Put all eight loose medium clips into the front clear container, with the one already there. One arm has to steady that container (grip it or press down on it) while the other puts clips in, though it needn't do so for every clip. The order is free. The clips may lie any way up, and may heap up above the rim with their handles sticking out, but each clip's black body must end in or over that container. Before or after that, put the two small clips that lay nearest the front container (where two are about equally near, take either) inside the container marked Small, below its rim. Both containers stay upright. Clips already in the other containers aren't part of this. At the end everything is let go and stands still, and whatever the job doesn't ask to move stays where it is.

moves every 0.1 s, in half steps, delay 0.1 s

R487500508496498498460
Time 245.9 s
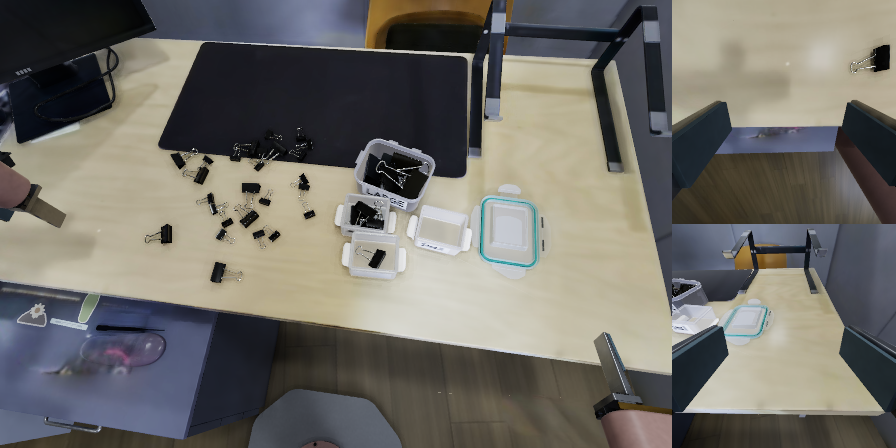C566 R574614261510538592599502488079e568587110 L374614304500600499599500487078e359593245

R470504516492498499460
R438504536484496498472
R409504549473494495488
R389498562471492495500e385572633
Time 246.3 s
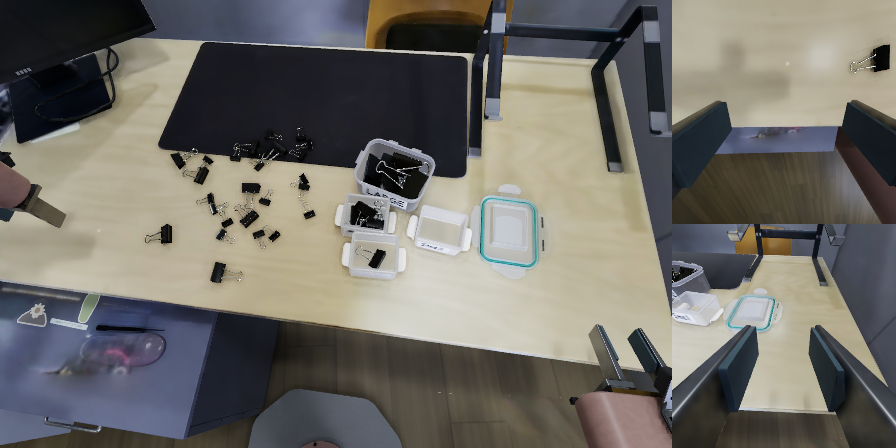C566 R566616265510548587600497491034e561594119 L374614304500600499599500487078e359593245

R380496571469490498500
R374496574469490498500
R374496574469488498500
R372496572469486498500e459516676
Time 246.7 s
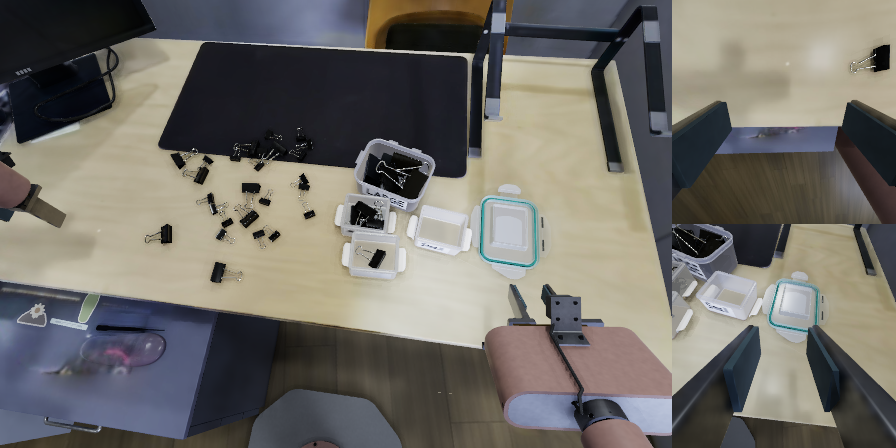C566 R544617278508567574599490499032e540605150 L374614304500600499599500487078e359593245

R372496572469486498500e481504678
R374496572469482496500
R372496572469482498500
R371496570468482500500e467450657
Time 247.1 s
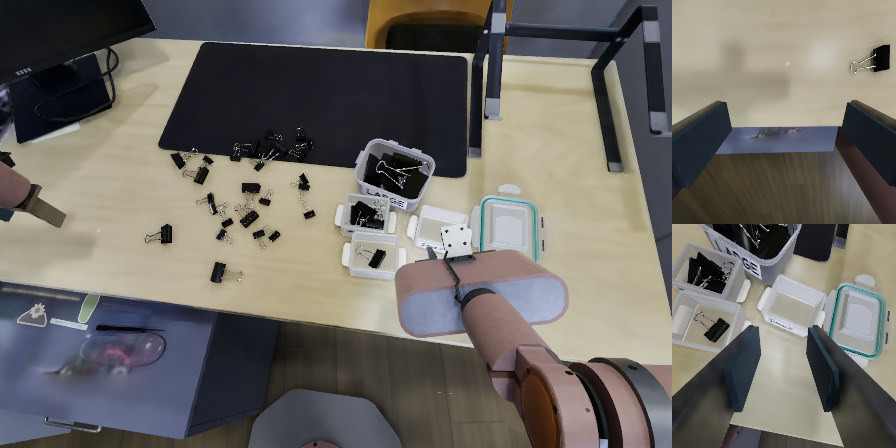C566 R519619292503583556599488512032e531604185 L374614304500600499599500487078e359593245

R373496568468482500500e498442663
R377496567469480498500
R381498567469480498500
R385502562470480502500e521392655
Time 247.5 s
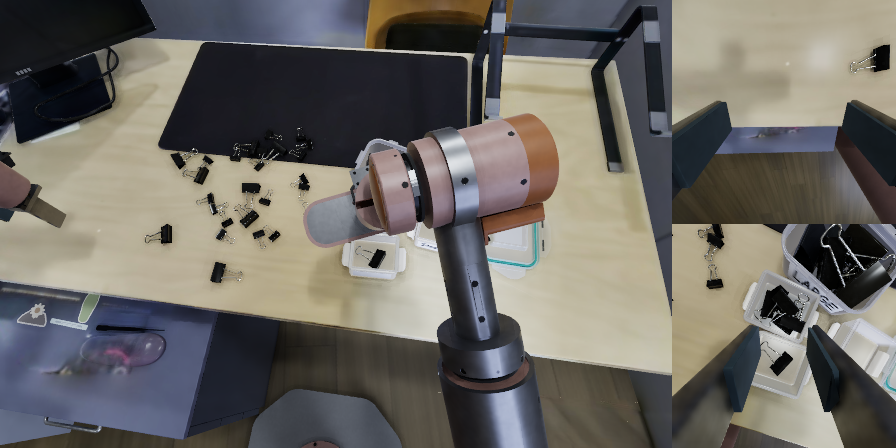C566 R494620307498594534596493526032e529590217 L374614304500600499599500487078e359593245

R396508557472480501500e520372647
R430518539482486498500
R464530522490494497500
R480538504494496499500
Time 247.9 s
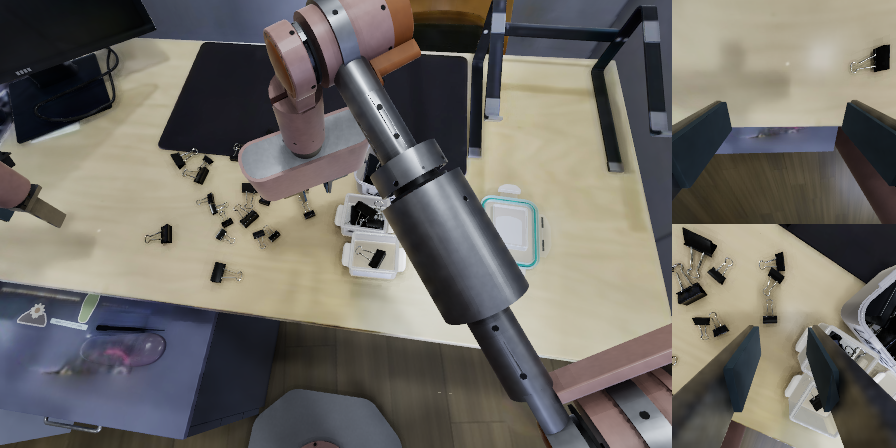C566 R476623317493598518593500537032e532571241 L374614304500600499599500487078e359593245

R494538499
R494522497
R491504495
R491500495
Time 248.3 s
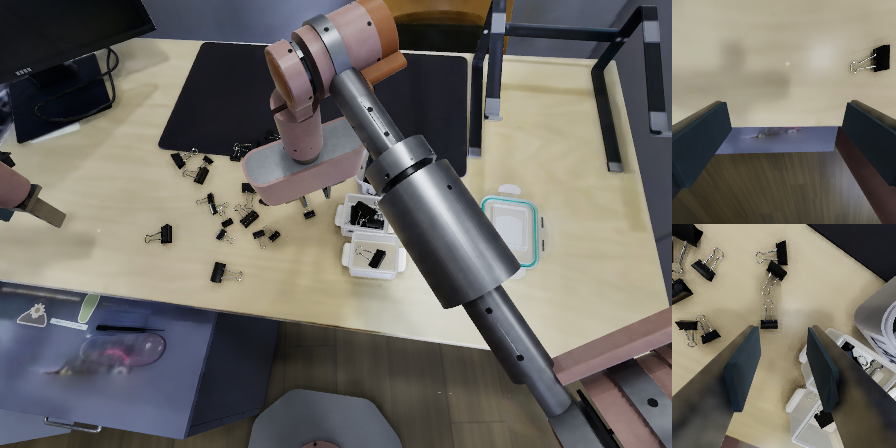C566 R476628318494598516593499538032e532568243 L374614304500600499599500487078e359593245

R491500495
R491502495
R491500495
R496500498
R498500498
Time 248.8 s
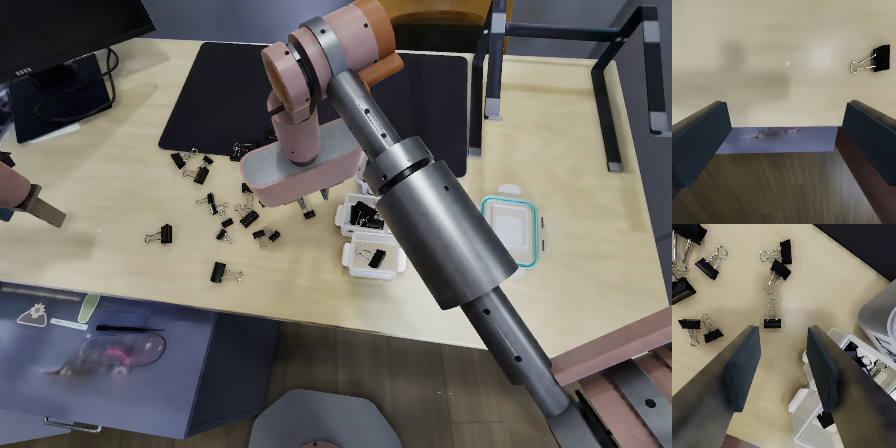C566 R475628317494599516592500538032e532569243 L374614304500600499599500487078e359593245

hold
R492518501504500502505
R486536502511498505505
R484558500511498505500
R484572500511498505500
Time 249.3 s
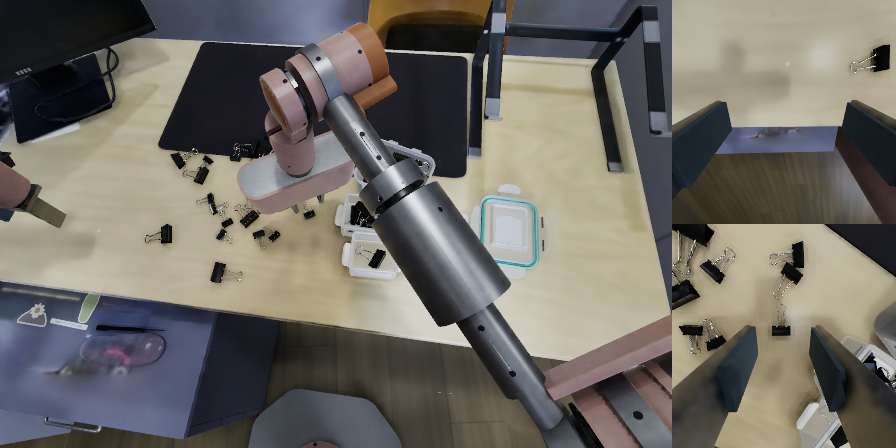C566 R472633318491597521592500539036e532572241 L374614304500600499599500487078e359593245

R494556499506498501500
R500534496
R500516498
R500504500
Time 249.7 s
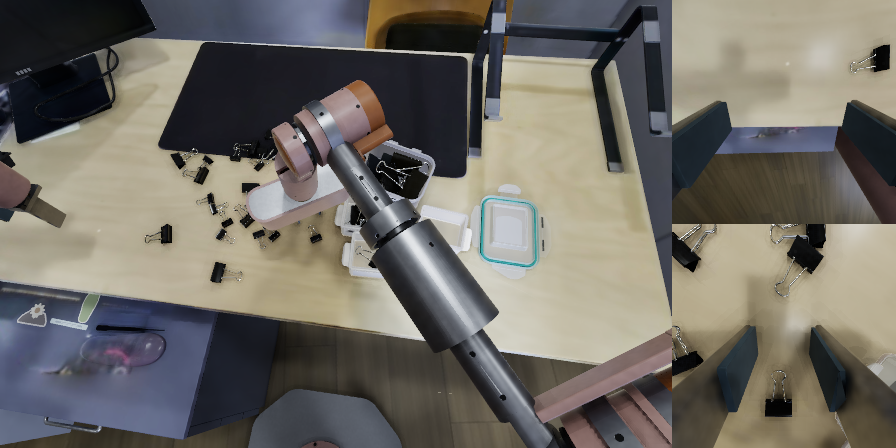C566 R471643318490597524592500540036e532576237 L374614304500600499599500487078e359593245

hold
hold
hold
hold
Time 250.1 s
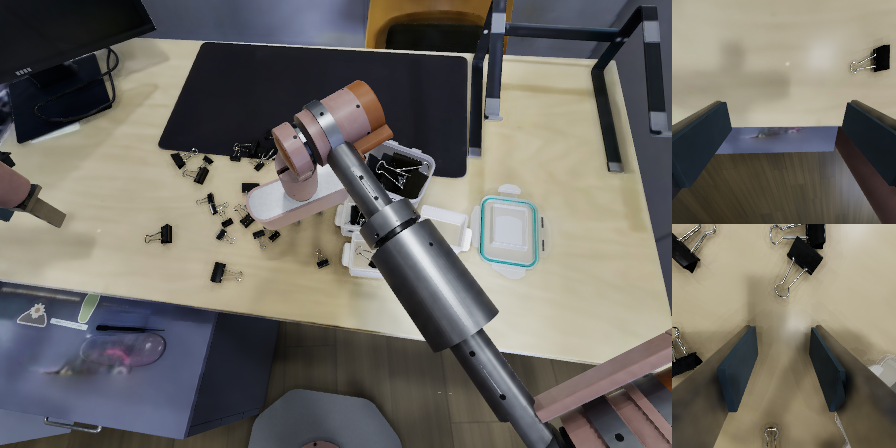C566 R471643318490597524592500540036e532576237 L374614304500600499599500487078e359593245

hold
R502490500500500500495
R502476500500500500495
R501468492498500500500
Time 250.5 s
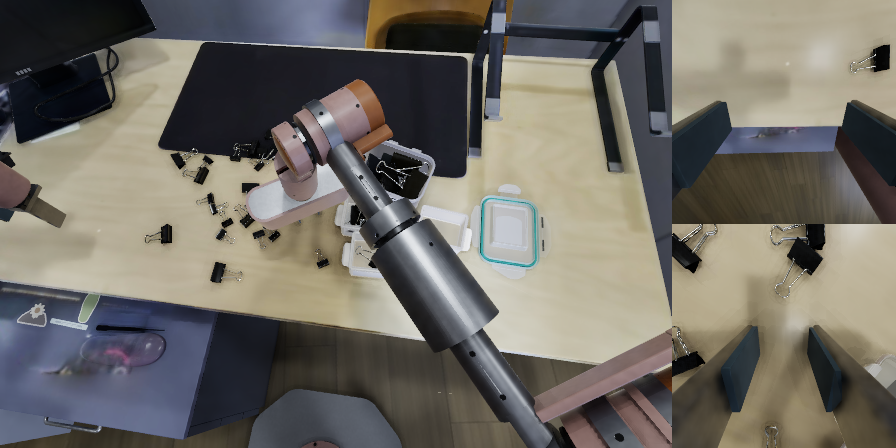C566 R471642317490597524592499540033e532576237 L374614304500600499599500487078e359593245

R504466481494502499500
R514472452485502494500
R521478425477502491500
R522486417475504491500
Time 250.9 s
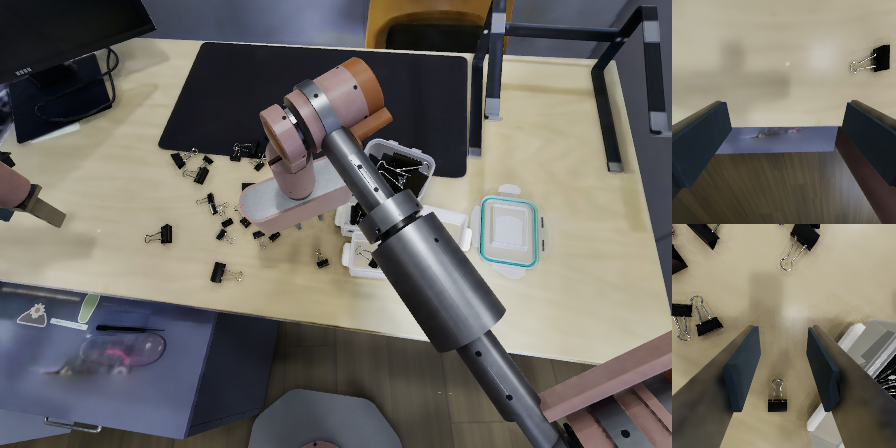C566 R473636310494598516592499539032e533576238 L374614304500600499599500487078e359593245

R522492419477504491500e512506501
R517496442483502494500e514502502
R512498466491500495500
R504498485
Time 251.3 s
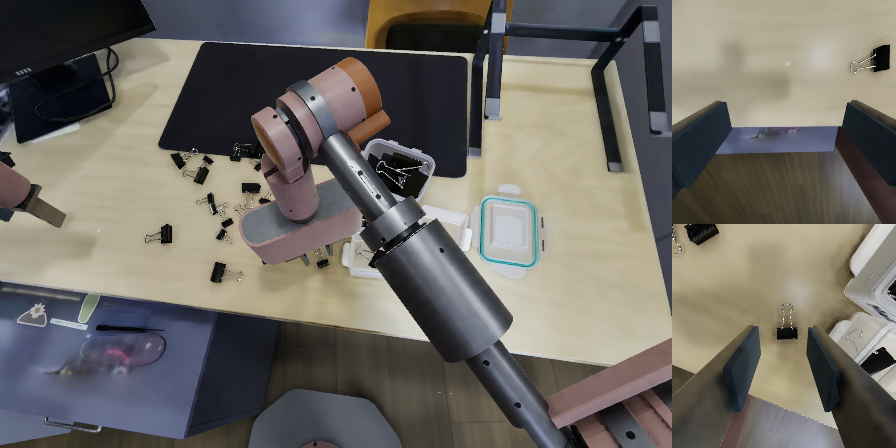C566 R477635295499600502593500537032e534577237 L374614304500600499599500487078e359593245

R500498496
hold
hold
R502510498498498500500
R504522498
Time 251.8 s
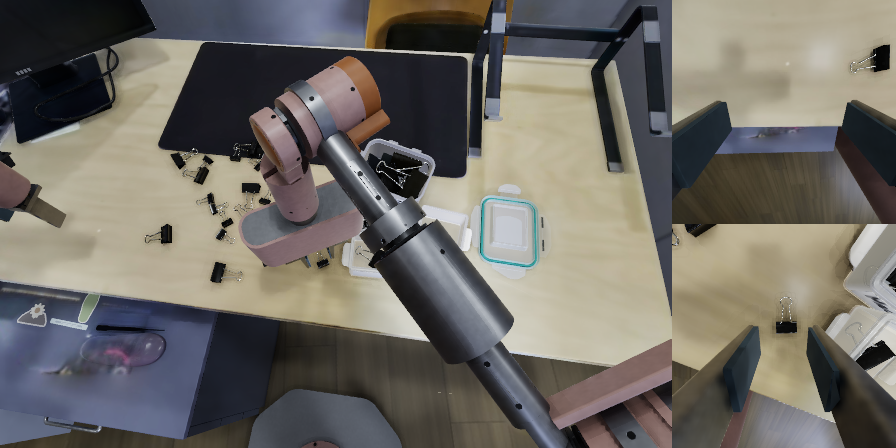C566 R478635294500600501593500537032e535577237 L374614304500600499599500487078e359593245

R504536498
R504542498
R502534498
R502522498
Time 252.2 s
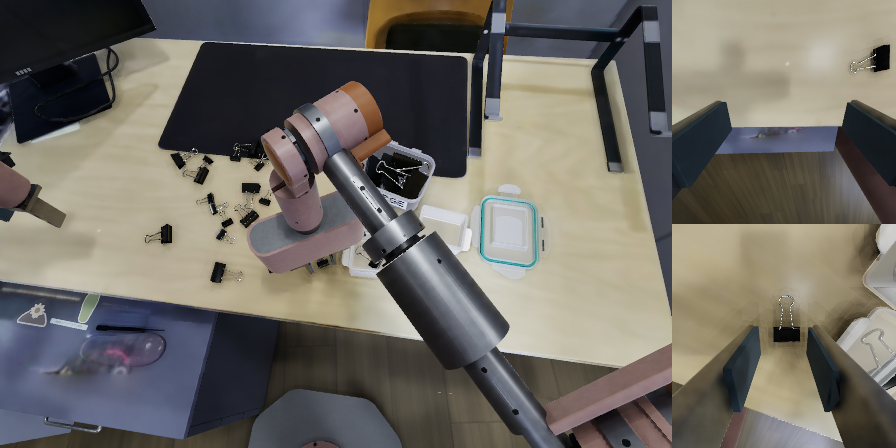C566 R478641294500600500593500537032e535578236 L374614304500600499599500487078e359593245

R500510498e511500505
Re509498505
hold
hold
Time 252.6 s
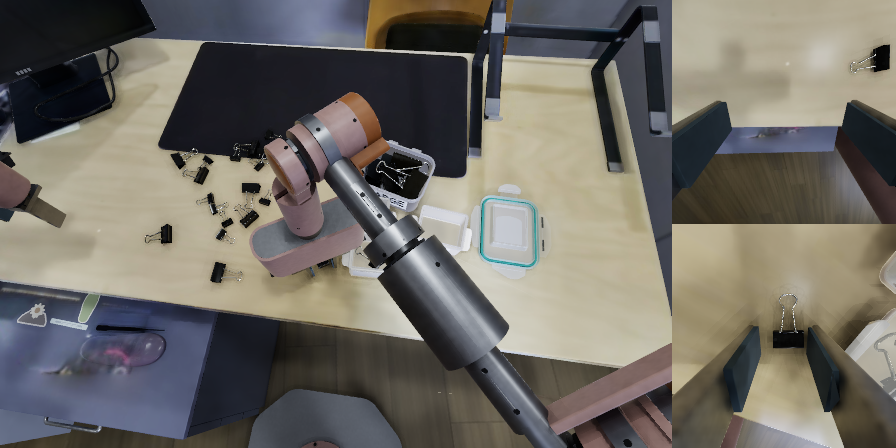C566 R478644293500600500593500538032e536579236 L374614304500600499599500487078e359593245

hold
R502500500500498500481
R500500500500498500481
R500500502502500500494
